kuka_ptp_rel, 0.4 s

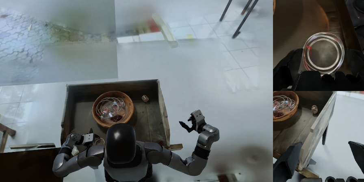R joints 36 -69 -79 -4 37 51 84, 171 -343 237, 70 40 -60, 48 -88 -3, 81. L joints 22 69 1 -4 -23 -23 -73, 119 182 18, -4 -75 -66, -100 5 1, 69. Camera -174 -37 1068, 54 -4 -84, -5 -100 1

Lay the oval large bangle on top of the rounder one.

L: PTP_REL {A1 -0.57, A2 -0.51, A3 -0.58, A4 0.58, A5 0.39, A6 -0.28, A7 -0.03}
L: GRIP(81.4)
